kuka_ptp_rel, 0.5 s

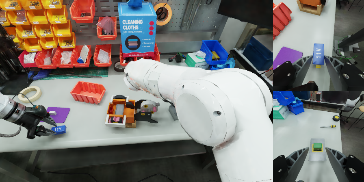R joints 39 -103 -77 -68 -132 -27 -72, 526 -232 110, 14 -69 -71, -98 -19 0, 48. L joints 148 36 -124 -59 -59 -8 -77, 475 347 53, 3 -46 -89, -99 -10 2, 32. Camera 96 17 658, 68 -8 -73, -12 -99 0

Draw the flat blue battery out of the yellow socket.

R: PTP_REL {A1 0.08, A2 0.03, A3 0.05, A4 -0.09, A5 0.04, A6 -0.06, A7 0.06}
R: GRIP(47.6)
L: PTP_REL {A1 2.39, A2 0.05, A3 0.00, A4 0.03, A5 0.08, A6 -1.16, A7 2.13}
L: GRIP(0.0)
